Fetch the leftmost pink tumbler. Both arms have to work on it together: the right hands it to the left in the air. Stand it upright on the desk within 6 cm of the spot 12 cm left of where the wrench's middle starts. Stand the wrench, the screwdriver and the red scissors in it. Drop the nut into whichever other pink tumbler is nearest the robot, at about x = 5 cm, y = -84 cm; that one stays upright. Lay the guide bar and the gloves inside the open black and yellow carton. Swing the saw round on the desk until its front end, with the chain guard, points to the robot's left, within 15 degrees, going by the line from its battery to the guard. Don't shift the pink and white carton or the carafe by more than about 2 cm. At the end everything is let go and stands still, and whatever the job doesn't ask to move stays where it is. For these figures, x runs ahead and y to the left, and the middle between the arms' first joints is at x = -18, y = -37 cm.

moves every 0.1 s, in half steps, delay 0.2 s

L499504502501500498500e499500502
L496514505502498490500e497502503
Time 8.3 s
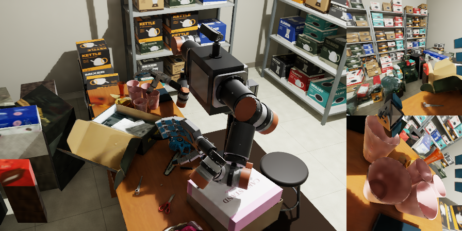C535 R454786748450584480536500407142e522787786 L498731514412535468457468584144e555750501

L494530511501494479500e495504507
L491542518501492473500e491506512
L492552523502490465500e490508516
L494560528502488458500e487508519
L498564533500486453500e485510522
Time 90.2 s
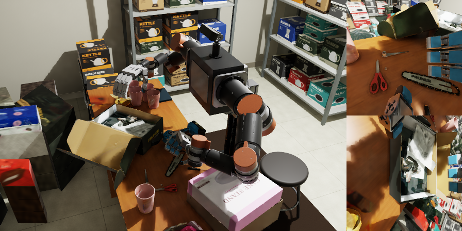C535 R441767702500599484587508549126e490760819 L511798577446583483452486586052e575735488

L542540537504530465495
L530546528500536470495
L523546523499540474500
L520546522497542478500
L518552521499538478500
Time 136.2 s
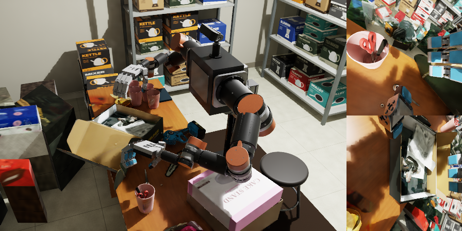C535 R441767702500599484587508549126e490760819 L464787552480595476402481509056e568734491

L509586505484460475500e410462548
L511586506484462473500
L506582513490470479500
L505580510491478484500
L504546506495488490500
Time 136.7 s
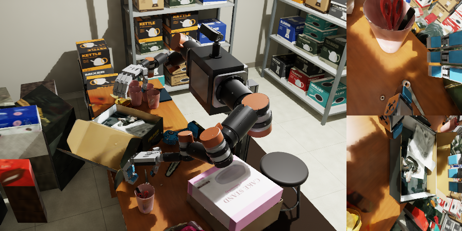C535 R441767702500599484587508549126e490760819 L466809553508594467404499472054e550724500

L502508507e504518501
Le511514493
hold
hold
hold
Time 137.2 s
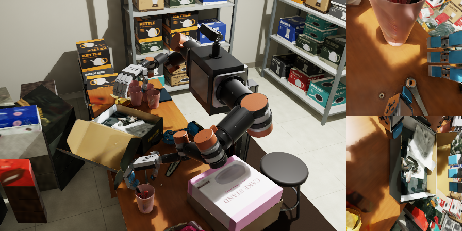C535 R441767702500599484587508549126e490760819 L466817554516592465406503465054e546730505

hold
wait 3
L500510500503498503500
L499520502507496505500
L501524503508496503500
L502524501507496505500e527552495
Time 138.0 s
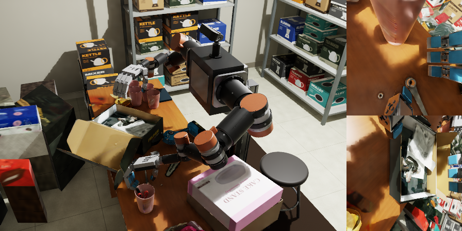C535 R441767702500599484587508549126e490760819 L466818555515593467407503464055e547733505

L502524501509496505500e532554495
L503526503509494503500
L497520503504496501482
L490516503500500500482
L490514503500500500487
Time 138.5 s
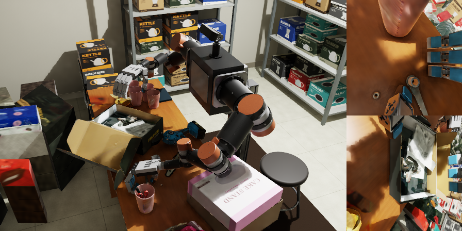C535 R441767702500599484587508549126e490760819 L466824555512596475408501460044e552743505

L490512503500500500484
L496508501500500500485
L498502499500500500483
hold
hold
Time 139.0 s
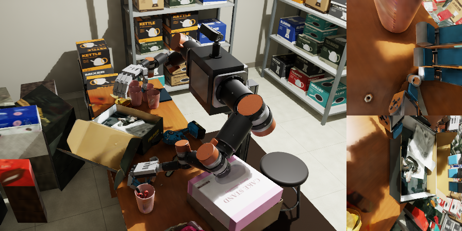C535 R441767702500599484587508549126e490760819 L464827556512596475408501460001e551745507

hold
hold
hold
L500492500
L500484500
L500470500e505488487
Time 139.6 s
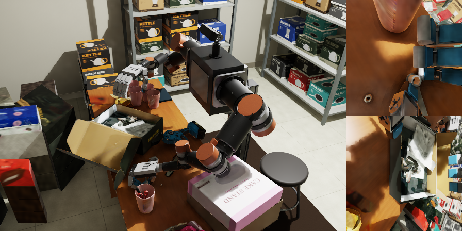C535 R441767702500599484587508549126e490760819 L464827556512596475408502460000e551745507

L500456500e505480485
L498474499
L498492499
hold
hold
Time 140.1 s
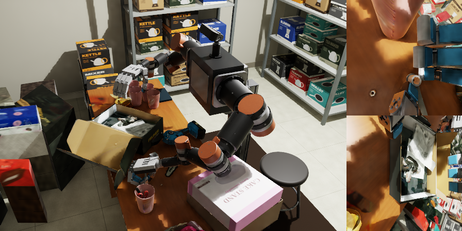C535 R441767702500599484587508549126e490760819 L464820556512596475408501461000e551741505

hold
L507472494487498502500
L510444489472494500500
L512444490466494500500
L517452489461494503500
L517456489461494503500e477506528
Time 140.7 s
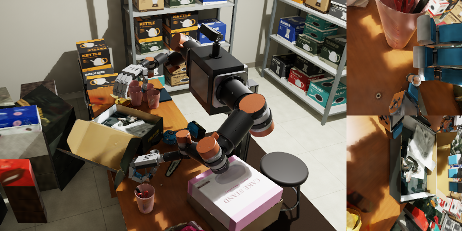C535 R441767702500599484587508549126e490760819 L466813553513591461410495458000e548737506

L517458489461494503500e480514531
L519458488462492505500
L521456489461494507500
L520456486462496510500
L522456480462496512500
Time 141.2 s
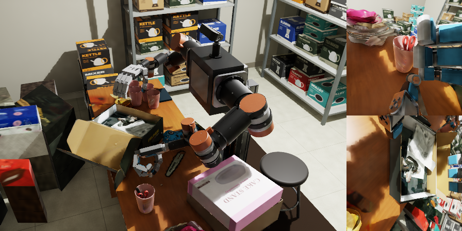C535 R441767702500599484587508549126e490760819 L471800548515569429413474457000e541737514

L523456479461496513500e492518523
L523454477462498516500e496516518
L522456476462500512500
L515452476459498508500
L513450477459498506500
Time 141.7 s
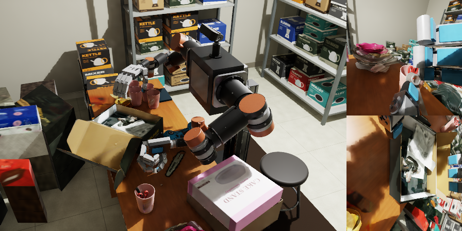C535 R441767702500599484587508549126e490760819 L477787541511538408420449469000e537739521

L511450476461498503500e473464528
L508450477461496503500e466454534
L506444479457496501500
L506448477458496499500
L506452477460496500500e478462530
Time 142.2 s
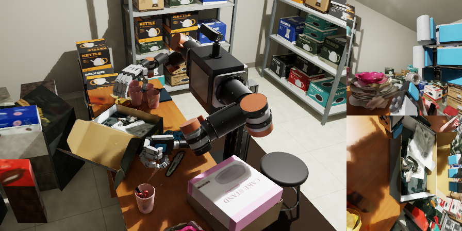C535 R441767702500599484587508549126e490760819 L481772534514499401423437490000e531732528

L506476483468498501500e477474539
L502494490474500501500
L502502494487500500500
Le497498509
Le497496509
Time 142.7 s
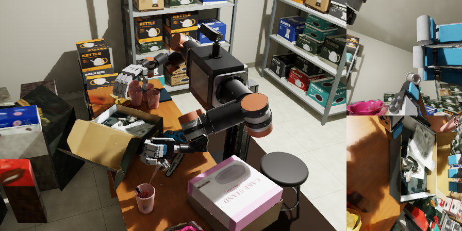C535 R441767702500599484587508549126e490760819 L482765529516468407423437508000e528728533

hold
hold
hold
L496520501
L492540499
L492544499
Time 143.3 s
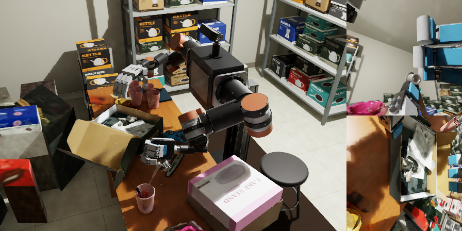C535 R441767702500599484587508549126e490760819 L482766529516468407423437508000e527729534

L491542501e499526525
L491542501e499524527
L490538503
L492538499
L490540498
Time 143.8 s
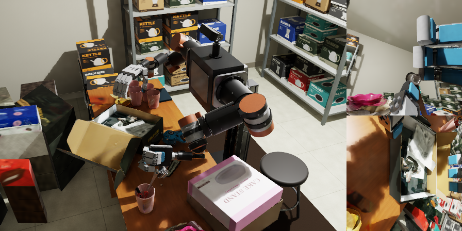C535 R441767702500599484587508549126e490760819 L479777529516468407423437508000e528736538

L491540501
L491540501
L496522501
L500504500
hold
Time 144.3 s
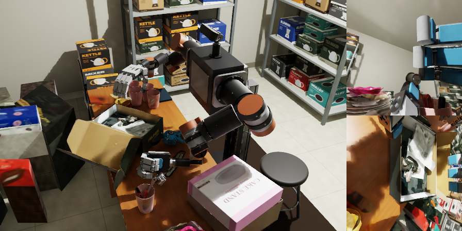C535 R441767702500599484587508549126e490760819 L477787528516468407423437508000e531745540

hold
L502504501
L504510501
L503512503
L503510503
L502506501
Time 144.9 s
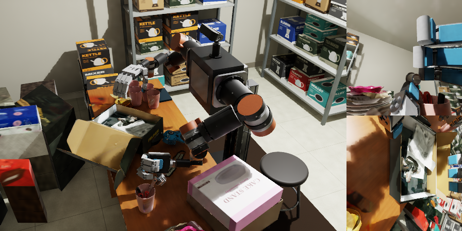C535 R441767702500599484587508549126e490760819 L477789529516468407423437508000e531746541

hold
hold
hold
L500500500500500500521
L500500500500500500521
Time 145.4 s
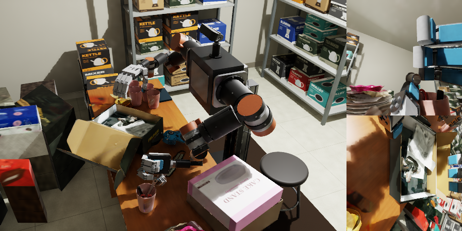C535 R441767702500599484587508549126e490760819 L477790529516468407423437508000e532747541

L500500500500500500511
hold
hold
hold
hold
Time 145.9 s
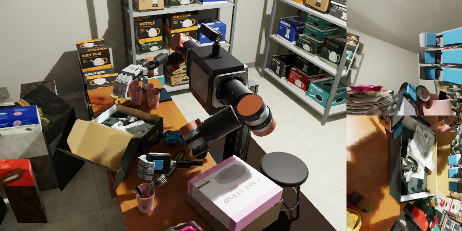C535 R441767702500599484587508549126e490760819 L477790529516468407423437508018e532747541

L500500500500500500519
L500500500500500500519
L500500500500500500507
hold
hold
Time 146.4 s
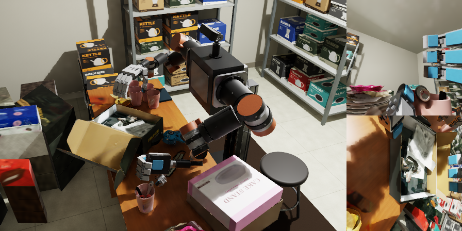C535 R441767702500599484587508549126e490760819 L477790529516468407423437508036e532747541

hold
L500498500
L500496500
L502484501
L504474501
L506466502
L508458503
L504474501
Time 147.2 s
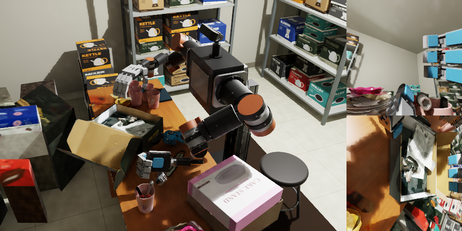C535 R441767702500599484587508549126e490760819 L478786529516468407423437508036e531744540

L498494499
hold
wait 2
L524494528511498498500
L547490553522496493500
L527504544534494489500
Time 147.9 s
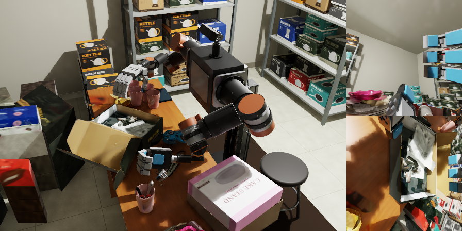C535 R441767702500599484587508549126e490760819 L480781531516470406422437507036e529740540

L505518527545492487500
L504518525546492485509
L507520528545492482509
L513522541542492477519
L518522551542494473516
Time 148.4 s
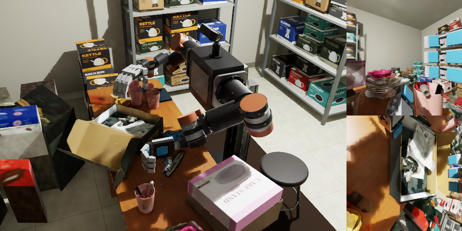C535 R441767702500599484587508549126e490760819 L485785541521504402415451480042e527733540

L528524563539494469521
L533524572536496466516
L536524581536498466520
L540522583534498466515
L540518583538496467519
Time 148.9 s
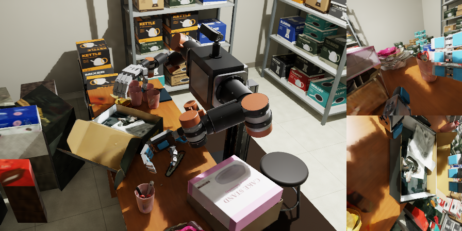C535 R441767702500599484587508549126e490760819 L493792558532531411408489463077e528729536

L541514581541494470514
L540508576541492475518
L539504574542490477514
L540500570542490477517
L540498566544488480512
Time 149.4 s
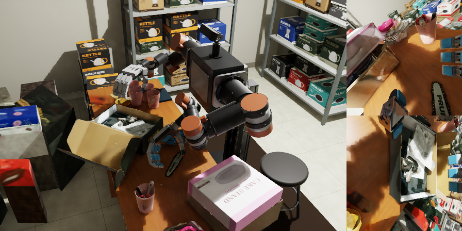C535 R441767702500599484587508549126e490760819 L505796581548551429412530462108e529733536

L539496568545488482520
L540496566543488482516
L533510555536490483509
L525522541530492488500
L514512520515496493500
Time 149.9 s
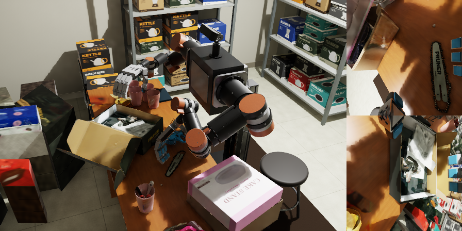C535 R441767702500599484587508549126e490760819 L516796599565564460425560473136e533740531

L504504501
hold
hold
L498508499
L495516496500498500500
L496520492500496500500
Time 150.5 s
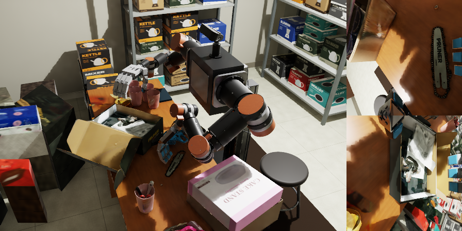C535 R441767702500599484587508549126e490760819 L518799603569565468428566477139e536745528

L496520492
L497512497
hold
hold
hold
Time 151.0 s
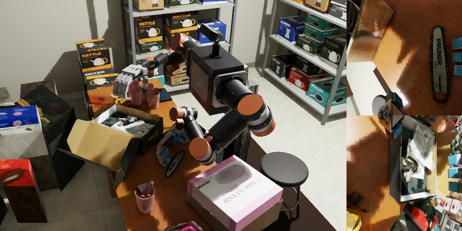C535 R441767702500599484587508549126e490760819 L517803602570565469429566476139e538747527

hold
L500502500
hold
hold
hold
hold
L500502500
L500504500
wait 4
L500502500
L500504500
hold
hold
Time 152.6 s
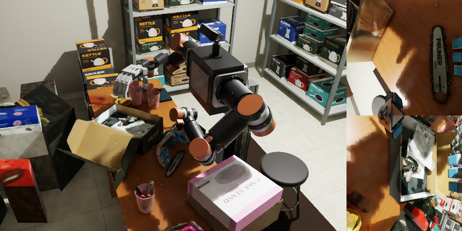C535 R441767702500599484587508549126e490760819 L517804602570565469428566476139e538748527

hold
hold
L500502500
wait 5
L500504500
L500504500
hold
hold
hold
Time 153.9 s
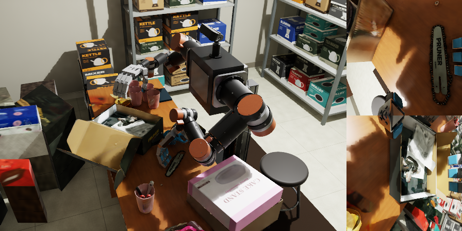C535 R441767702500599484587508549126e490760819 L517804602570565469428566476139e538748527

hold
L500502500
L500504500
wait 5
L503504499
L503504499
hold
hold
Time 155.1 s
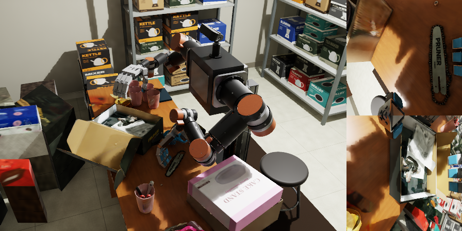C535 R441767702500599484587508549126e490760819 L517805602569565469428565476138e538749527

hold
L500500500
L500496500
L513498494499496497500
L524500492
L527500491499498497500e498486487
L522498497496486492500e490482505
L500500500500500500500
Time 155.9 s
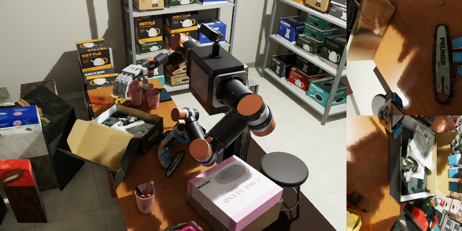C535 R441767702500599484587508549126e490760819 L519804601571564471429566474141e539748526

L500500500500500500500
L501506498502488494500
L495504496
L498502499
hold
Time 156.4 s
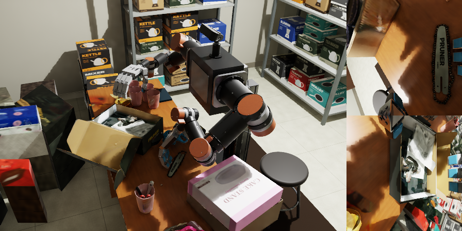C535 R441767702500599484587508549126e490760819 L520803601574563475432568471141e538747526

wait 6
L498492499
L497484501
L493486508496502494500
L490490511493504489500
L489490513495504490500
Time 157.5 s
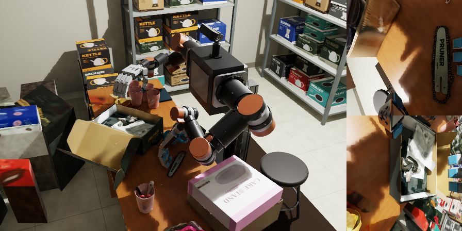C535 R441767702500599484587508549126e490760819 L519802601575562475433569471141e537746527

L490492511495502490500
L493494508495500492500
L486492508494500487500
L481486510493500478500
L484488509494500481500
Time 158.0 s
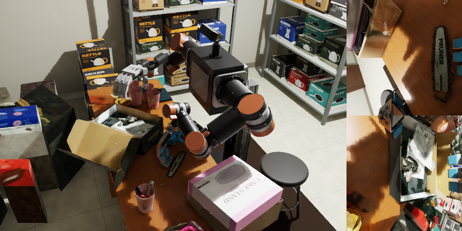C535 R441767702500599484587508549126e490760819 L516800604580552469440573468141e533744535

L489494507495500490500
L494498504498498495500
L495500502498498495500
L495500502498500495500
L497500503499500496500
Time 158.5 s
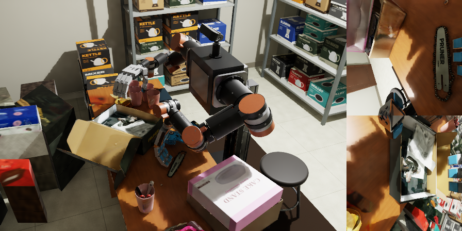C535 R441767702500599484587508549126e490760819 L513798605586540467450579464141e529741543

L497500503499500496500
L495500502498500495500
L495500502498500495500
L497500503498500495500
L497500503
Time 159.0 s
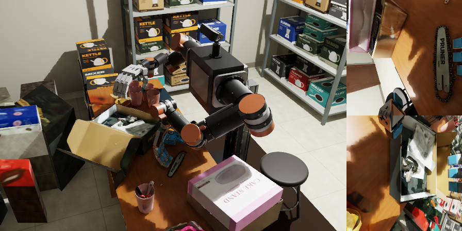C535 R441767702500599484587508549126e490760819 L512798605587535466453580463141e529740546

hold
hold
hold
hold
L500500500501500498483
L500500500501500498483
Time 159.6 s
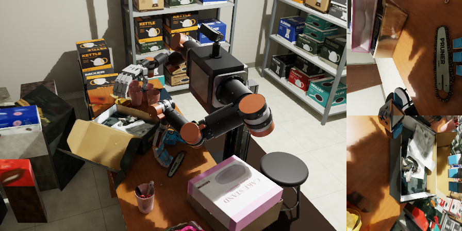C535 R441767702500599484587508549126e490760819 L512798606588533466455581462141e528739548

hold
hold
hold
hold
L500500500500500500519
L500500500500500500519
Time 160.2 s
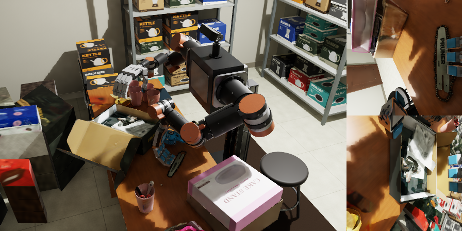C535 R441767702500599484587508549126e490760819 L511798606588533466455581462121e528739548

L500500500500500500508
hold
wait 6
L501500496503500499500
L503500492508500496500
L500502494
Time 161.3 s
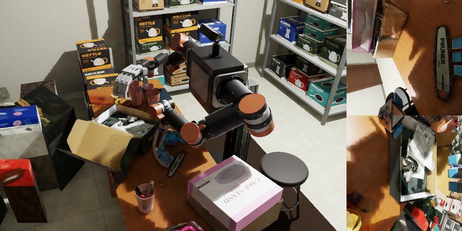C535 R441767702500599484587508549126e490760819 L512798606588533466456581463138e528740548

L501504498
L511502498500496500500
L522500493500492500500
L518500492498494499500
L515500495499484497500
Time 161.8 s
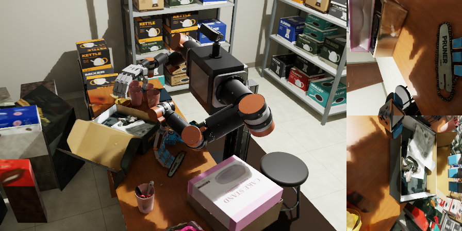C535 R441767702500599484587508549126e490760819 L513798605590533470458583464139e529741544

L515498499499474496500
L516498497499478496500
L516500497499482497500
L513500498499486497500
L511500498501488498500
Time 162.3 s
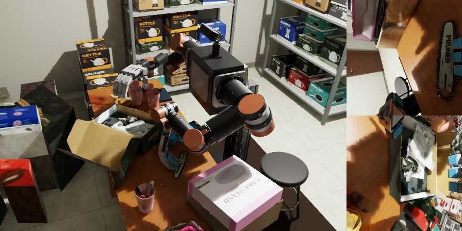C535 R441767702500599484587508549126e490760819 L518798604595530486467584457139e531743540

L511500500500486500500
L511500500498488499500e509522499
L511500500499492497500e510524502
L510500502501492498500
L509500499500490500500
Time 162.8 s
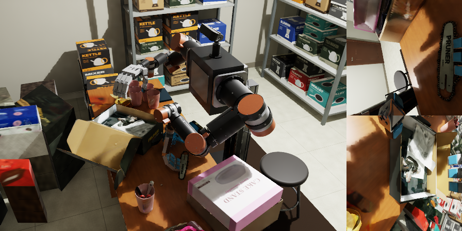C535 R441767702500599484587508549126e490760819 L521797604596528498474584452139e533746538

L506500500500492500500
L506500500501494498500
L506500500501494498500
L506500500500494500500
L504500499e506514500
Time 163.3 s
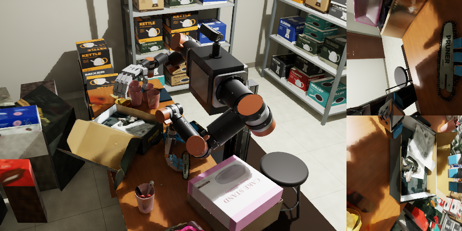C535 R441767702500599484587508549126e490760819 L523797604596527505479584451139e534748537

L503502499500496500500e506514502
L504500501
L504500499500496500500
L504500501501494498500
L504500499501496498500
